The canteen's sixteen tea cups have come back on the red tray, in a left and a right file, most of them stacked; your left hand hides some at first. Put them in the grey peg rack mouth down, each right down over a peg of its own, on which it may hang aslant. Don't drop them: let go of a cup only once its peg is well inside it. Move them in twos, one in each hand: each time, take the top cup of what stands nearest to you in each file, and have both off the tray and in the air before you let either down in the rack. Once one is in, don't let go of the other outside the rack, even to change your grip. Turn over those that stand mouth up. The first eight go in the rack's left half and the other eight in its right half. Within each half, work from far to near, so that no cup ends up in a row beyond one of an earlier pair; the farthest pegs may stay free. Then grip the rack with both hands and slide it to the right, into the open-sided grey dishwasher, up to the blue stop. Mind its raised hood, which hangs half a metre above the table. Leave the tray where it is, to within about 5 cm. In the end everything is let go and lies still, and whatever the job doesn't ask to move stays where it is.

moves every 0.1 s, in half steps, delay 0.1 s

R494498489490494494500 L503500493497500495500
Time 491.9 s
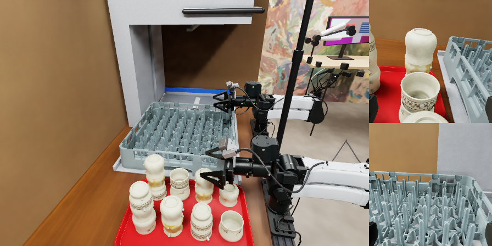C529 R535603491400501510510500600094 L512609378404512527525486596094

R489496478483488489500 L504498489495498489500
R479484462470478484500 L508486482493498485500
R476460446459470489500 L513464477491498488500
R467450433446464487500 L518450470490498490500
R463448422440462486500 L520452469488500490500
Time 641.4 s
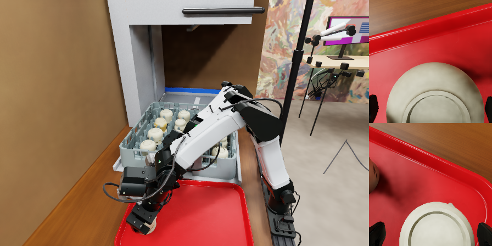C529 R471639383436573475465501594081 L464641351462591515539500592094

hold
hold
R500500500500502500460 L502500500500500500460
R500500500500500500460 L500500500500500500460
R500498500498500500460 L500500500500500500460
R502500498498500500460 L502500500500500500460
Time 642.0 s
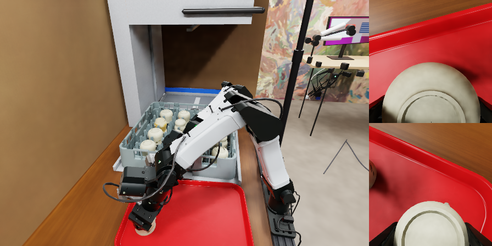C529 R471640383436573476466501594054 L464641351462591515539501592072

R502500500500500500460 L502500500500500500460
R502500500500500498460
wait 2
R504488501 L500488500
R507476503 L500478500499500504490
R513456503 L498456500498500509490
R517432504 L498434500499498513490
R529400512494496499490 L510412516497500513490
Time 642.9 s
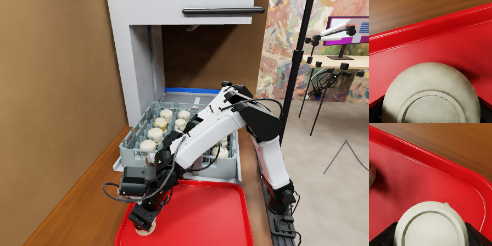C529 R472639384437575477466500594054 L464641351463592515538500592072

R536370517485490499490 L517392533497502515490
R548340524477482499490 L531386559499506513490
R551310530469476501490 L543394575500508508490
R558300549468470503490 L559404592501510504490
R567306563468464503490 L569410602500512502490
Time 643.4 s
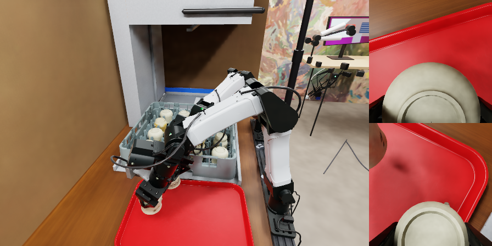C529 R484625392449579467458510590054 L471624363463591516544502590072

R583334582477456505490 L580414614500514502490
R596360592483450508490 L587420618500516500490
R603386609488448513490 L595430627500518500490
R607398616491448516490 L597438628502518502490
R609414626492452520490 L599442634503520503490
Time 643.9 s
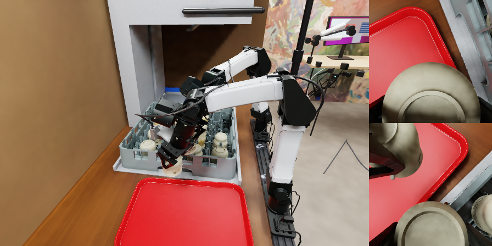C529 R502607417462579452440518578054 L489611392469593522560501580072

R608422628491454526490 L601448636503520503490
R608438630492460530490 L601458636505520503490
R607448632493466534490 L597460636506518507490
R604460629494476538490 L593460635508514510490
R599468624494484540490 L591462636511512512490
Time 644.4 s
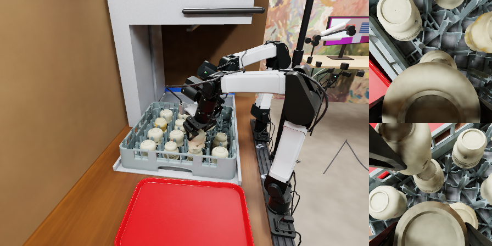C529 R524603450463576446429514569055 L513608424477593528577500564072

R591478617497496542490 L582474632513508512490
R583484611499504543490 L576486631512506510490
R573492601503514544490 L571500622512502508490
R565494592508522545490 L568504616514500507490
R554498580514526544490 L557504604516496509490
